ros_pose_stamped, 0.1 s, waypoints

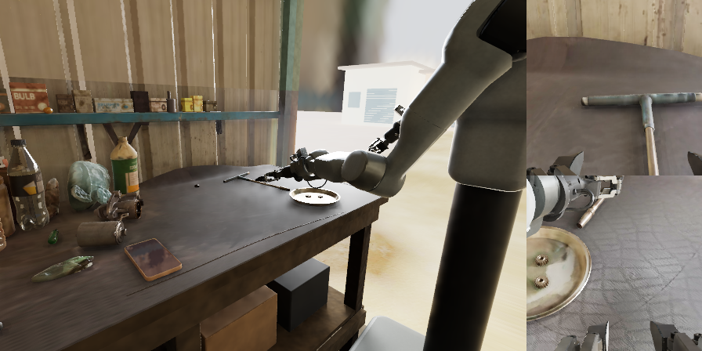R 406 -207 134, 62 36 -69, 50 -87 0, 37. L 731 20 40, 94 8 -34, 8 -100 1, 89. Camera -45 863 355, 65 -71 -26, -73 -68 1
right_pose: {position: {x: 0.4058, y: -0.2068, z: 0.1336}, orientation: {x: -0.889, y: -0.237, z: -0.378, w: 0.102}}
right_gripper: {position: 0.0366}
left_pose: {position: {x: 0.7305, y: 0.0197, z: 0.0403}, orientation: {x: -0.817, y: -0.036, z: -0.575, w: 0.022}}
left_gripper: {position: 0.0894}

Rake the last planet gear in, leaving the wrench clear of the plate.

right_pose: {position: {x: 0.4050, y: -0.2068, z: 0.1327}, orientation: {x: -0.888, y: -0.240, z: -0.378, w: 0.103}}
right_gripper: {position: 0.0377}
left_pose: {position: {x: 0.7369, y: 0.0134, z: 0.0366}, orientation: {x: -0.818, y: -0.034, z: -0.574, w: 0.023}}
